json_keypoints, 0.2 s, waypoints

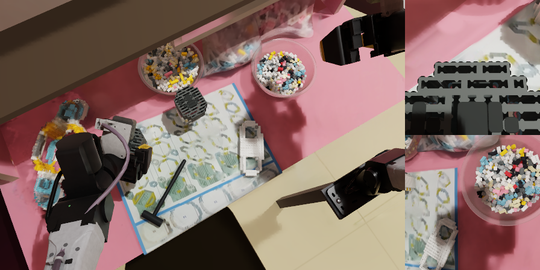R 258 -288 274, 48 22 -85, -9 -95 -30, 94. L 348 147 89, 50 -47 -73, -68 -73 1, 62. Camera 123 84 728, 25 -14 -96, -50 -87 0
{"right": {"points": [199.9, -315.1, 375.7, 263.1, -234.0, 291.5, 253.1, -342.2, 257.0]}, "left": {"points": [288.2, 203.9, 176.0, 319.5, 117.1, 89.0, 375.9, 177.0, 88.4]}}

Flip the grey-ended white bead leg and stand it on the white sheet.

{"right": {"points": [189.4, -300.4, 364.9, 258.1, -207.9, 298.7, 242.3, -306.2, 243.2]}, "left": {"points": [273.4, 201.7, 218.4, 313.3, 119.4, 134.2, 357.4, 167.1, 133.5]}}
